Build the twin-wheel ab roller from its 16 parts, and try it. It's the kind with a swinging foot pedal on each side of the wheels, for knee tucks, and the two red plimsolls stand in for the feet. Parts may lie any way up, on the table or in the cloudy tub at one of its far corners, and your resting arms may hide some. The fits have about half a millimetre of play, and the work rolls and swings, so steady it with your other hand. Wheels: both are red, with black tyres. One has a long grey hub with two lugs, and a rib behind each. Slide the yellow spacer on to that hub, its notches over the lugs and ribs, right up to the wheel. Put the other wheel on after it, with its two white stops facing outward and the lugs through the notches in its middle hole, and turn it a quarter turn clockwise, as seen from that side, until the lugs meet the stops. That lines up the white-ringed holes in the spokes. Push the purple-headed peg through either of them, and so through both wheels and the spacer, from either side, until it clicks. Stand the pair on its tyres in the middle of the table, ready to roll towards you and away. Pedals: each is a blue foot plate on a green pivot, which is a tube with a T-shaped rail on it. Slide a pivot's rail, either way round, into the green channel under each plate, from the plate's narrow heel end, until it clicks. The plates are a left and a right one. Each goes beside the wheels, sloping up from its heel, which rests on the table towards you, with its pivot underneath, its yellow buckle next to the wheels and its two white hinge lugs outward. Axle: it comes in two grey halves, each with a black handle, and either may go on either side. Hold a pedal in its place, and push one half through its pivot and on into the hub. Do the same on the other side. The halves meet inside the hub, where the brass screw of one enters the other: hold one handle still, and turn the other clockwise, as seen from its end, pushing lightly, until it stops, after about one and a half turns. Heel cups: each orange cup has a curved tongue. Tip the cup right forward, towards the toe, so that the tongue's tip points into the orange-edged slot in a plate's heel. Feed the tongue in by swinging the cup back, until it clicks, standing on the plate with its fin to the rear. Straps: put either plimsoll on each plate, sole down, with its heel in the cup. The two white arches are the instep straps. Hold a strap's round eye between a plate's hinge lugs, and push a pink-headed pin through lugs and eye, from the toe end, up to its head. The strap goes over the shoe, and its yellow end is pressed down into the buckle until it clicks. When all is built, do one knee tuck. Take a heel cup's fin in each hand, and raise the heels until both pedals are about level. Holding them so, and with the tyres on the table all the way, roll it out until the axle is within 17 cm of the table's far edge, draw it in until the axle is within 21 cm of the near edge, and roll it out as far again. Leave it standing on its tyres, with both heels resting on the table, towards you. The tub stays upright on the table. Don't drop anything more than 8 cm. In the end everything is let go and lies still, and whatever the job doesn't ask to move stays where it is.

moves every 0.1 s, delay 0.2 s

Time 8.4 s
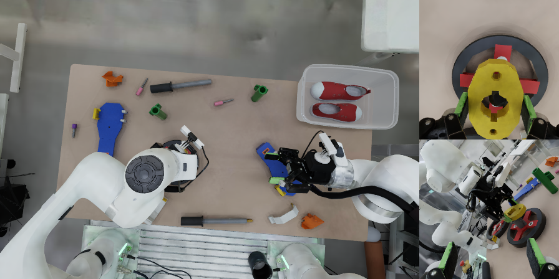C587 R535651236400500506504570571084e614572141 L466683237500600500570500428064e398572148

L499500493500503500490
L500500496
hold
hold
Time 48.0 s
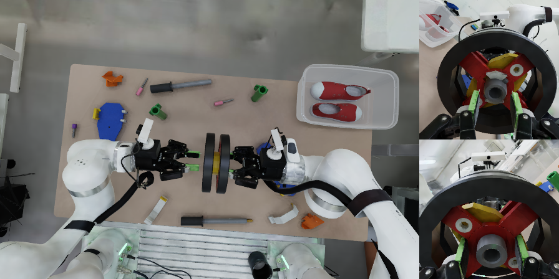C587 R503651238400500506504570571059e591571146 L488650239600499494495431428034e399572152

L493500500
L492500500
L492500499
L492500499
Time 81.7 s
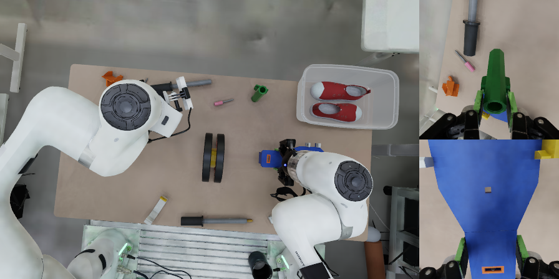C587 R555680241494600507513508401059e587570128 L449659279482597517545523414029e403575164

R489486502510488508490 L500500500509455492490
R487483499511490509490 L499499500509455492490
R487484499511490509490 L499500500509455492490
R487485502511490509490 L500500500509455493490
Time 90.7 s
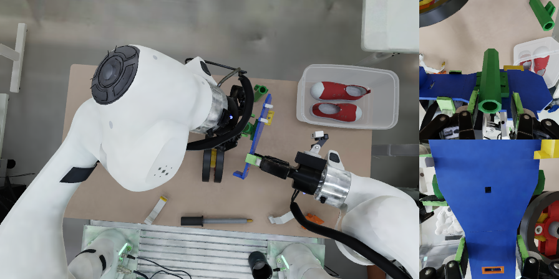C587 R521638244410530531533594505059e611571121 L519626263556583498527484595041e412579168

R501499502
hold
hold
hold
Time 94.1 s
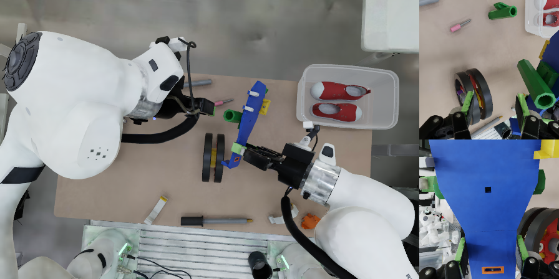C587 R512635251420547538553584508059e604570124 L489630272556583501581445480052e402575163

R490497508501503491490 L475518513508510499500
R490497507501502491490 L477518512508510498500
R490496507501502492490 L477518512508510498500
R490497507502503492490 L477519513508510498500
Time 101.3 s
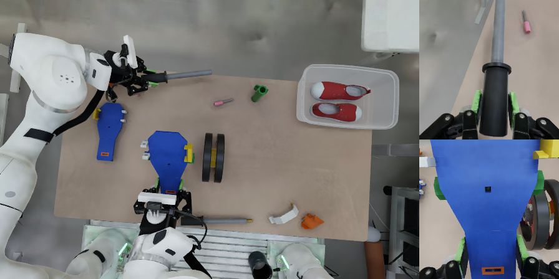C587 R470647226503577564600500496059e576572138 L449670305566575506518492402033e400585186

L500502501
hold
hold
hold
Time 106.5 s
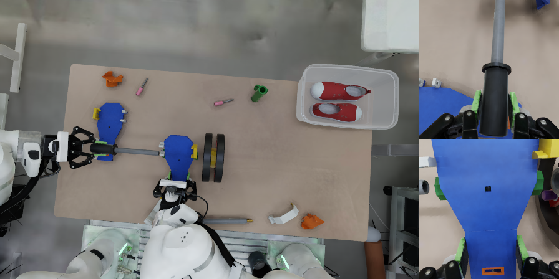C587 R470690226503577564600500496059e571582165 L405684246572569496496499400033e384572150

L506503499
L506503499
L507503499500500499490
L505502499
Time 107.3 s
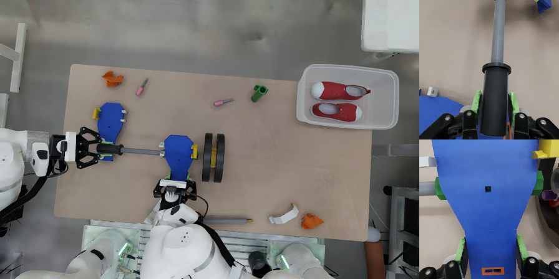C587 R470690226503577564600499495059e571582165 L410686246573568496495499400033e384572151

L507499498
L506499498
L505499498
L506499499
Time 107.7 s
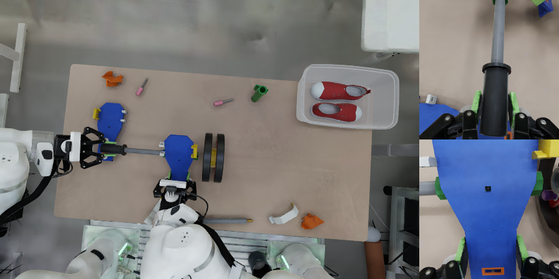C587 R470690226503577564600499496059e571582165 L413686246573568496495499400033e385572150

L507499498
L508499498
L507499498
L506499498
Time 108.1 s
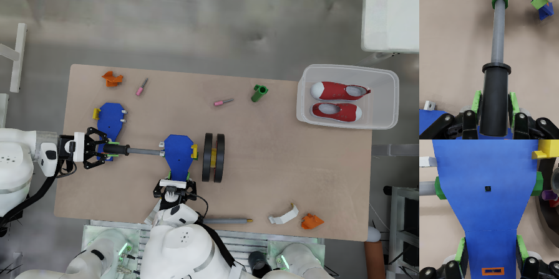C587 R470690226503577564600499496059e571582165 L416686246573569496495499400033e385572150

L507500498
L506499499
L506499499
L506499498
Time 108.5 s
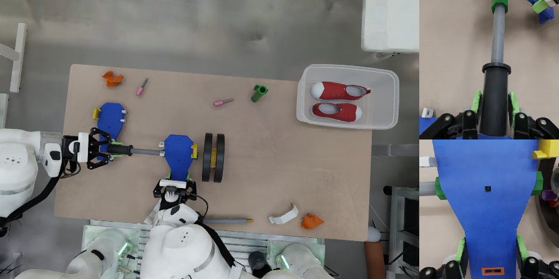C587 R470690226503577564600499495059e571582165 L419686245573568496495499400033e385572149

L507499498
L507499498
L507499498
L507499498
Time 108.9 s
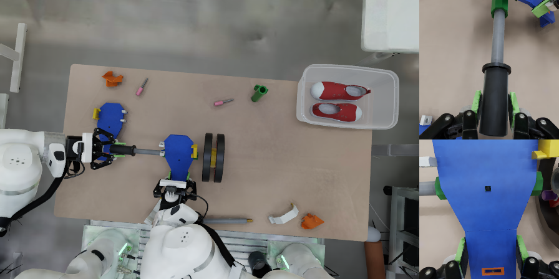C587 R470690226503577564600499495059e571582165 L421686245573569496495499400033e386572149

L505499498
L505499499
L506499498
L508499498
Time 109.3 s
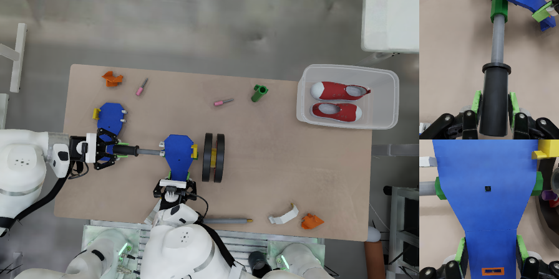C587 R470690226503577564600499495059e571582165 L424685245573568496495499400033e386571148

L507499498
L507499498
L507499498
L505499499
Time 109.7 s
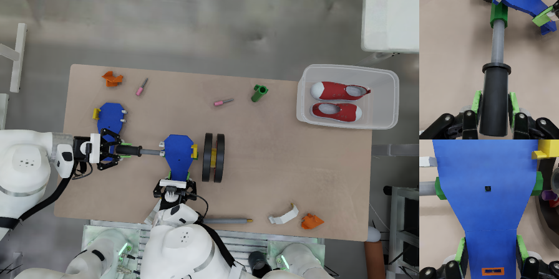C587 R470690226503577564600499495059e571582165 L427685245573568496495499400033e386571148

L505499499
L506499498
L508500498
L507500498
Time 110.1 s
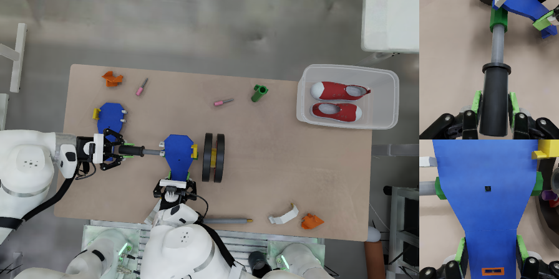C587 R470690226503577564600499495059e571582165 L429685245573568496495499400033e386571148

L506499499
L507499499
L506499499
L505499498
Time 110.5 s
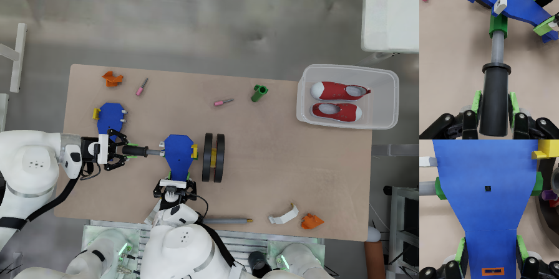C587 R470690226503577564600499496059e571582165 L432685245573569496495499400033e387571148

L505499498
L507499498
L508499499
L507499499
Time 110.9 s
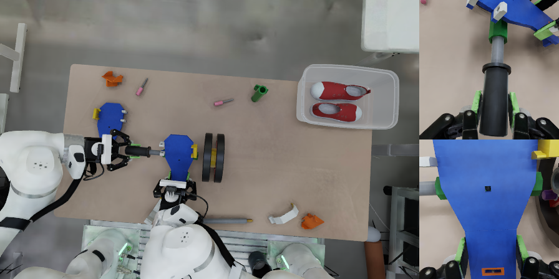C587 R470690226503577564600499496059e571582165 L435685244573569496495499400033e387571148

L506499499
L505499498
L502499499
hold
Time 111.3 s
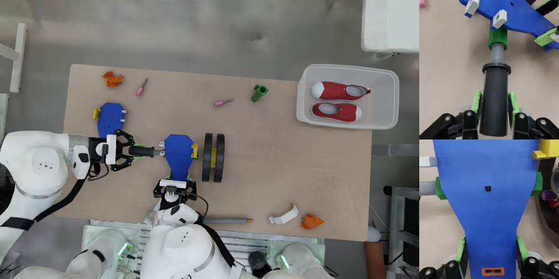C587 R470690226503577564600499495059e571582165 L438685244573569496495499400033e388571148

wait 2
R501499500 L502498498
R503497499 L505497498
R503498499 L505498498
R503498499 L506498498
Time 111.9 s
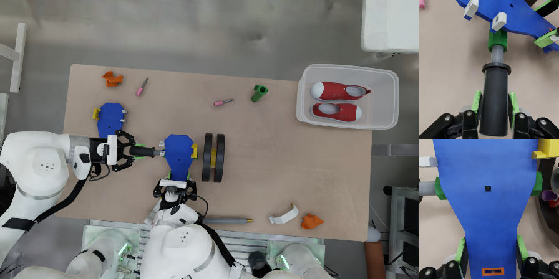C587 R471689226503577564600499495059e571581164 L439685244573569496496499400033e388571147

R502498500 L505498498
R502498500 L505498498
R502498499 L505498498
R502498499 L506499498500499499490
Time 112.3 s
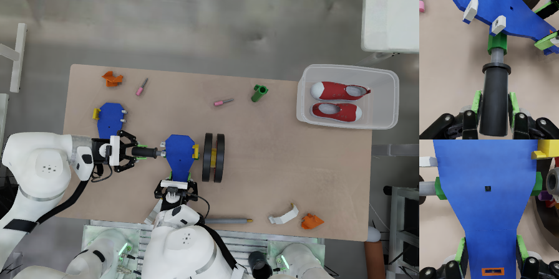C587 R472688226503577564600500495059e572580163 L441684244573569496496499400033e388571146

R502498500 L505498498
L502499499
hold
hold
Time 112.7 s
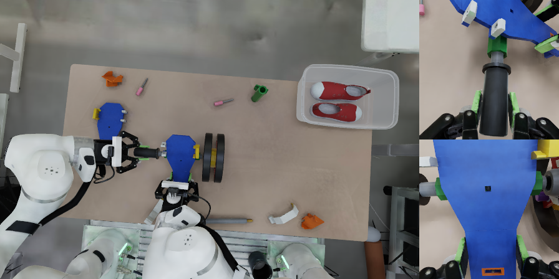C587 R472688225503577564600499496059e572580162 L442683243573568497497499400033e388571145

hold
R502500499 L501500499
R503500499500501499490 L502501499500501500490
R503501499502501499490 L505501499
R503502501504500499490 L506501500
R503503502506500499490 L509501500
R502503502505500500490 L510501500
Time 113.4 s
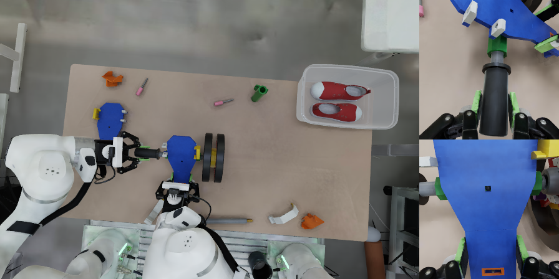C587 R473688225504575566600498495059e572580161 L443683243573568496496499400033e388571145

R501503501505500500490 L511500499
R500502502504500500490 L511499499
R502502502503500499490 L508500500
R500502502503500499490 L509500500
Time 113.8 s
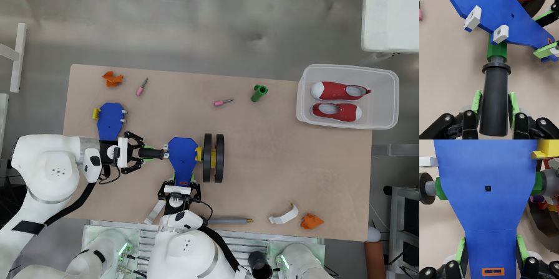C587 R475689225505571571600499495059e571580161 L447684243573568496496499400033e388571146

R500502502504500500490 L511500499
R499502501504500500490 L512499499
L508500500
L503500500
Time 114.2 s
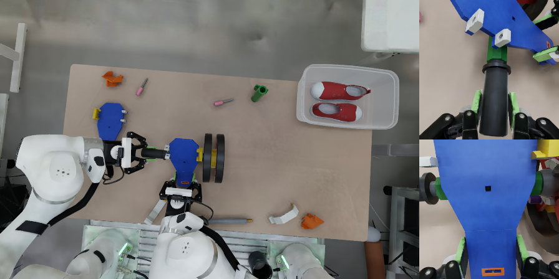C587 R475690226505568574600499495059e571580161 L450684243573568496496499400033e389571146

L502500501
hold
hold
L502500500
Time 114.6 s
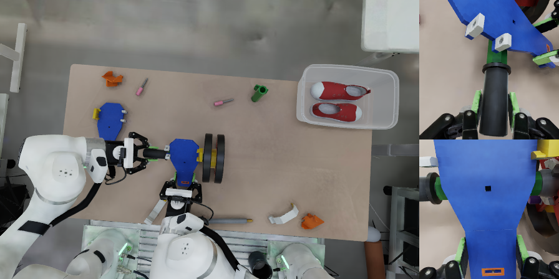C587 R475690226505567574600498494059e570580161 L450684243573568496496499400033e389571146

hold
hold
hold
R501500500500500500514
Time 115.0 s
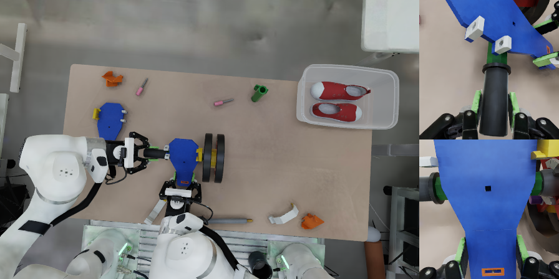C587 R475690226505567574600498495059e570580162 L450684243573568496496499400033e389571146

R501500500500500500509
R500500500500500500509
hold
hold
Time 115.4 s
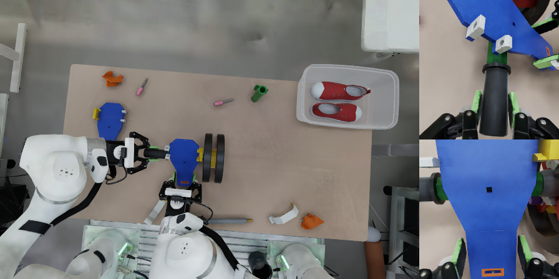C587 R475690226505567574600498495069e570580161 L451684243573568496496499400033e389571147

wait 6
R500495494
R499490488
R499480483500500500481
R499476482500500500481
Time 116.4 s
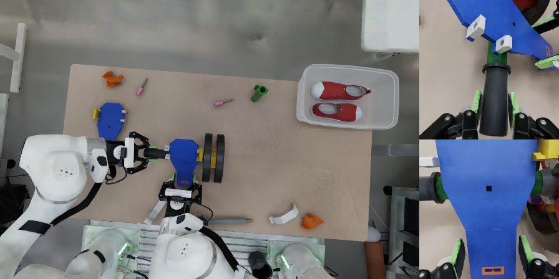C587 R474688224505567574600499495068e571579159 L451684243573568496496499400033e389571147

R499468481500500500484
R499463479500500500494
R501476487
R502494496
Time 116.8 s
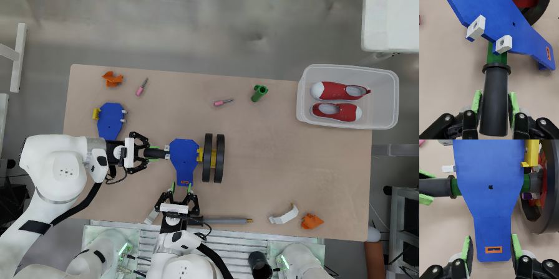C587 R474675216505567574600499494048e573575149 L451684243573568496496499400033e389571147

R501507503
R498502503
R498498499
hold
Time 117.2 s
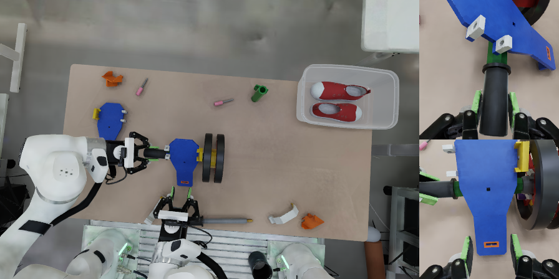C587 R474674215505567574600499494048e574574144 L451684243573568496496499400033e389571147

hold
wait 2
L498508500500500494490
L495517500499500488490
L493524501499500485490
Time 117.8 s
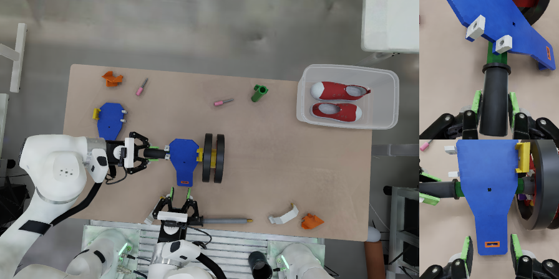C587 R474674215505567574600499494048e574574144 L450684243575566496496499400033e389572150

L494522502500500486490
L497517503500500487490
L498515502500500488490
L499510503500500491490
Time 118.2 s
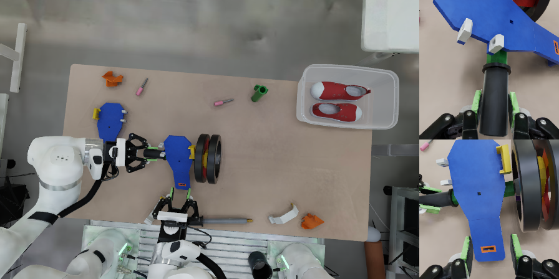C587 R474674215505567574600499494048e574574144 L448694242587550496496499400033e391574161

L500507502500500494490
L501501502500500497514
L501499502500500499514
L501498502500499500514
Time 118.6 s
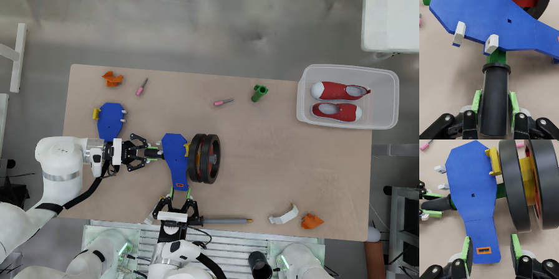C587 R474674215505567574600499494048e574574144 L447698242591542495495499400033e392576169

L501499501500499500508
hold
hold
hold
